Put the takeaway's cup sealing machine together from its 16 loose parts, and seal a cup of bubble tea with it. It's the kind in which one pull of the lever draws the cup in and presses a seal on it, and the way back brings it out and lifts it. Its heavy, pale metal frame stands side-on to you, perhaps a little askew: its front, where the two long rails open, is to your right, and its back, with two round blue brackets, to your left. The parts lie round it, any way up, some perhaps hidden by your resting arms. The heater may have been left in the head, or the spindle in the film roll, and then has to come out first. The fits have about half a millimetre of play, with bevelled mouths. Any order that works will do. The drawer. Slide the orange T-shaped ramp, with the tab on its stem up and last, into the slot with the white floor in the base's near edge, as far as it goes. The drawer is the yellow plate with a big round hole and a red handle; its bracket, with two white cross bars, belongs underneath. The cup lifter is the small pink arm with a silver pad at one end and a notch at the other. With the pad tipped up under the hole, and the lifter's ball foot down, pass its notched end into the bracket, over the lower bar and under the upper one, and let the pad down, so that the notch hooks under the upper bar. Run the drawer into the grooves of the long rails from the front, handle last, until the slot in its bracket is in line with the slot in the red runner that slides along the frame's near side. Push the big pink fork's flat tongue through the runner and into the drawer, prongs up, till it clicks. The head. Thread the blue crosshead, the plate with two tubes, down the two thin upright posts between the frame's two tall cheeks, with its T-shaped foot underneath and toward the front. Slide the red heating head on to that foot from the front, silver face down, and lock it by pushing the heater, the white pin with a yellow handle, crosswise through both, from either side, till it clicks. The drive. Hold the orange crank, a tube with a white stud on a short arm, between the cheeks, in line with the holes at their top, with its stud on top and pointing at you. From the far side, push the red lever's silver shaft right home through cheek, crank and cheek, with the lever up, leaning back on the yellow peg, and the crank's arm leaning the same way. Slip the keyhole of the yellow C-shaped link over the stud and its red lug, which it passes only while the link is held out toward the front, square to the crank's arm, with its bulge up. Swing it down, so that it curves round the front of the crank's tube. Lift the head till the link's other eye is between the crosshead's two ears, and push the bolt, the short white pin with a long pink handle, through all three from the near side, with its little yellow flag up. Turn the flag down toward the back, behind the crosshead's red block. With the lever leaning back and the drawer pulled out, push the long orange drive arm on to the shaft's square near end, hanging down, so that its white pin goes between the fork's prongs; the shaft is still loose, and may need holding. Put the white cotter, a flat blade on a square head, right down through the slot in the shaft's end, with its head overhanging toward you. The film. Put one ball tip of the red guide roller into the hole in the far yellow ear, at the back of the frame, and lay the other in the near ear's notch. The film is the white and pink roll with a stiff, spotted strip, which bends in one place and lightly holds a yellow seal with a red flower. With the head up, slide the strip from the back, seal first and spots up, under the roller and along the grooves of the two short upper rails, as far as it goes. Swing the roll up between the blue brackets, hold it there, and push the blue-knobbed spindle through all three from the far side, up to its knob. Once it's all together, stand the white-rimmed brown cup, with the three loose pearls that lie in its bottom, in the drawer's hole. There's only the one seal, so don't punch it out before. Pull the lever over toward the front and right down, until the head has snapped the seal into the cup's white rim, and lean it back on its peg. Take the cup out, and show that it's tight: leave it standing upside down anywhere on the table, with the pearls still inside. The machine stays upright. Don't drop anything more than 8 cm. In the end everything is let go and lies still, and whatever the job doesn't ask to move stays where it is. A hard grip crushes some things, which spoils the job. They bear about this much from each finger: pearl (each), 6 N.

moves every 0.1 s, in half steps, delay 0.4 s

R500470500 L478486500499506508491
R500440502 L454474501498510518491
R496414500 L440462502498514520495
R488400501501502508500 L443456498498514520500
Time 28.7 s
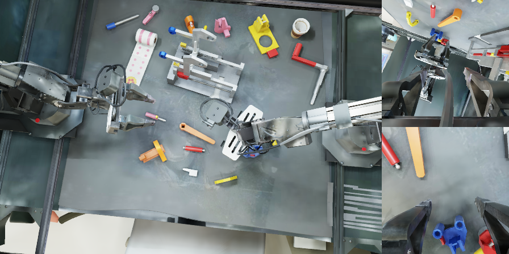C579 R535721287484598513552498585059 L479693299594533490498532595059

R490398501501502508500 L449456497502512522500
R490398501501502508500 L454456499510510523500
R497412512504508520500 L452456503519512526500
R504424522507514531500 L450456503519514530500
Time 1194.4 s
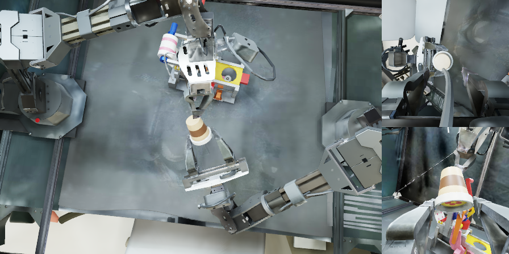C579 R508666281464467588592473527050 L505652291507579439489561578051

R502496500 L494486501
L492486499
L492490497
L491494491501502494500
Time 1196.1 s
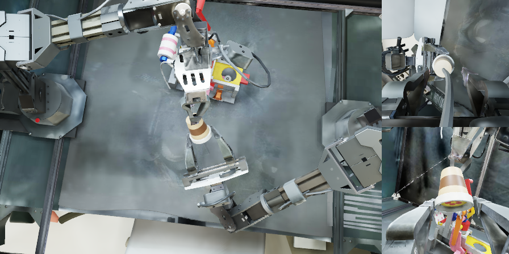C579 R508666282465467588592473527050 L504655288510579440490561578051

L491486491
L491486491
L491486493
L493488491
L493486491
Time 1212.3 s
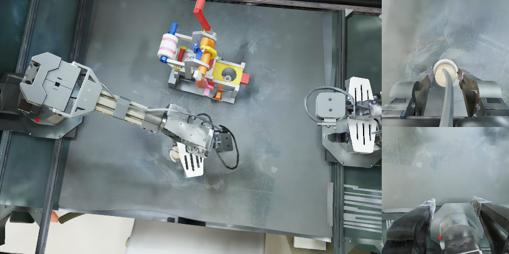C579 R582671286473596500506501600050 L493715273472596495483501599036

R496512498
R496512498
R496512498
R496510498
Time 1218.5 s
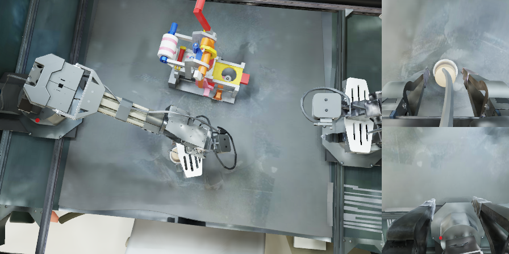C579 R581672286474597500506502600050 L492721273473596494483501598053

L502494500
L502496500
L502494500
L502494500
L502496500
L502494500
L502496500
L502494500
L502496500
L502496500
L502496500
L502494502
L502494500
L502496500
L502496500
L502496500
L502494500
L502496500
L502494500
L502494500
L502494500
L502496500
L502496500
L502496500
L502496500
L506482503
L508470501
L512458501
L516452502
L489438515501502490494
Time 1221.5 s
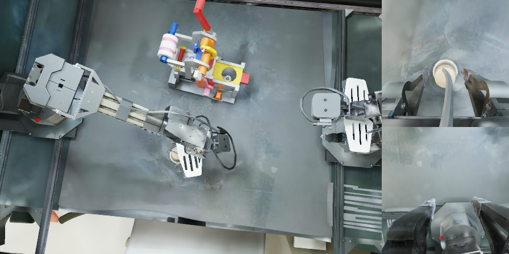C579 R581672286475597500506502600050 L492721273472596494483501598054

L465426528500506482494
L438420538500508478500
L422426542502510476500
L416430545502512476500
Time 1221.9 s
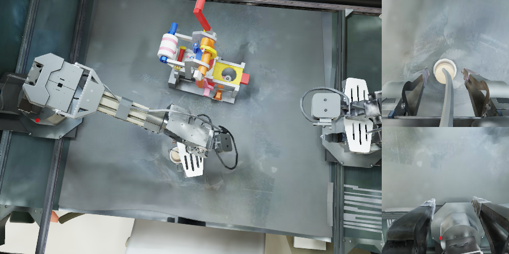C579 R581672286475597500506502600050 L492715274472596495483501599052

L414430543502512476500
L414432543502512476500
L414434541502514476500
L414436541504514476500
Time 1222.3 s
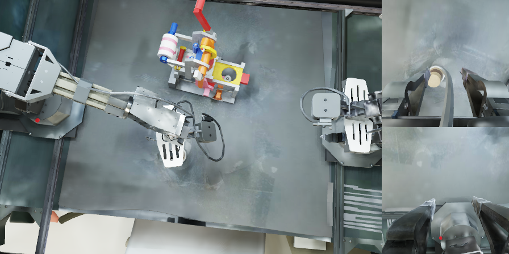C579 R581672286475597500506502600050 L480701281486599496489503599049

L413438539504514478500
L412440541504514479500
L414440541502514480500
L416440541502514480500
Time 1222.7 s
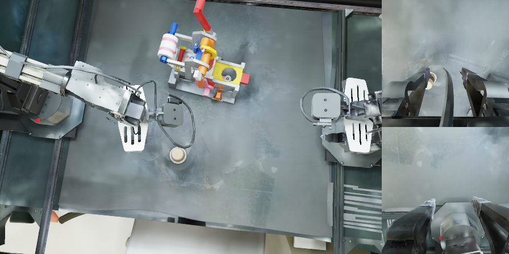C579 R581672286475597500506502600050 L465688289502600497496503600049

L416442541504512479500
L446466526505508489500
L479492510504504500500
L498508498503504506500
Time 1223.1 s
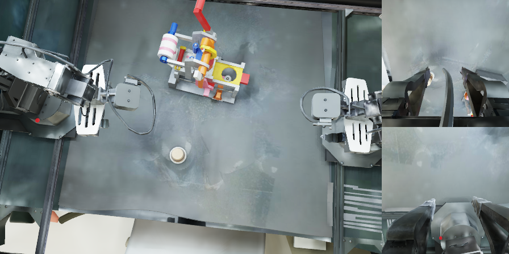C579 R581672286475597500506502600050 L449675296518598496505503600049

L504510498503502506500
L504510498
L506510497
L506510497
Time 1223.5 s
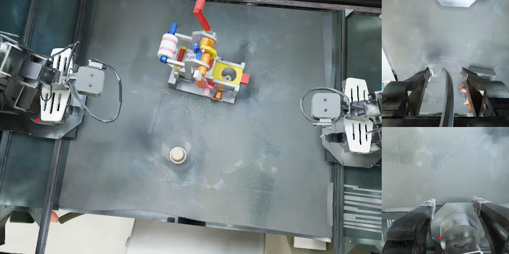C579 R581672286475597500506502600050 L442670300524597497508502600049

L506510495
L506510495
L506510497
L506510497
L506510497
L506510495
L506510495503502506500
L506508495
L506508497
L506510497
L508510497
L508510497
L508510495
L506510495
L506510497
L506510497
L506510497
L508510495
L508508495
L506508495
L506508497
L506508497
L506508497
L504508498
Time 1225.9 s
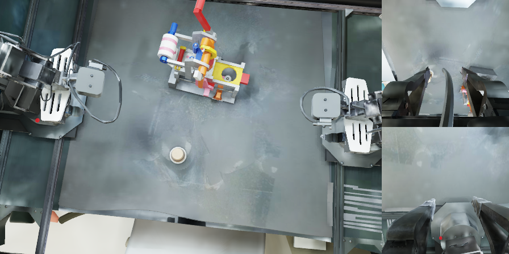C579 R581672286475597500506502600050 L441670300524597497508501600049

L506508497
L504506498
L504504498
L504504498
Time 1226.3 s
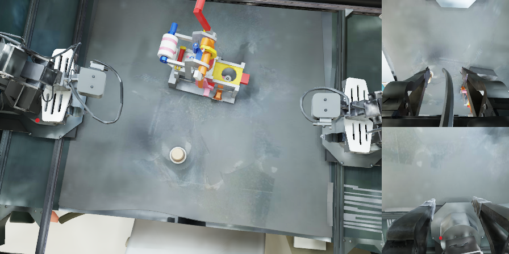C579 R581672286475597500506502600050 L442670300523597497508501600049

done
